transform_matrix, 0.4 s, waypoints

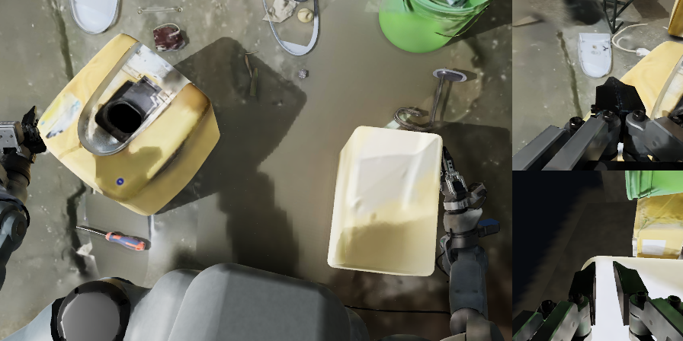R 506 -369 264, 83 47 30, 26 14 -96, 16. L 337 568 433, 88 24 -42, 26 -97 0, 0. Camera 104 17 1443, 20 5 -98, 23 -97 0
right matrix: 0.487 0.259 0.834 0.506 -0.873 0.142 0.466 -0.369 0.002 -0.955 0.295 0.264; gripper: 0.016
left matrix: 0.403 0.262 0.877 0.337 0.112 -0.965 0.237 0.568 0.909 0.003 -0.418 0.433; gripper: 0.000

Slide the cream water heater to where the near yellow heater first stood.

right matrix: 0.524 0.251 0.814 0.503 -0.851 0.165 0.498 -0.342 -0.009 -0.954 0.300 0.261; gripper: 0.015
left matrix: 0.408 0.268 0.873 0.337 0.119 -0.963 0.240 0.568 0.905 0.006 -0.425 0.433
